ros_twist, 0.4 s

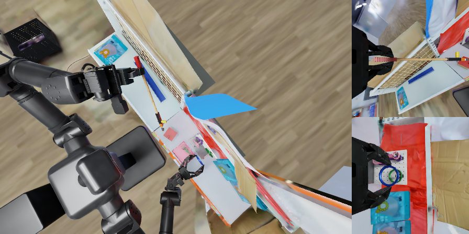R 468 -284 172, 100 5 -8, 5 -100 0, 75. L 443 275 553, 55 27 -79, -75 58 -32, 16. Camera 418 -52 1194, 6 10 -99, 84 -55 0

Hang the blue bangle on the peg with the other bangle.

right_twist: {linear: {x: 0.000, y: 0.001, z: 0.000}, angular: {x: 0.00, y: 0.00, z: 0.00}}
right_gripper: {position: 0.060}
left_twist: {linear: {x: -0.009, y: 0.036, z: -0.045}, angular: {x: -0.14, y: 0.09, z: 0.13}}
left_gripper: {position: 0.000}
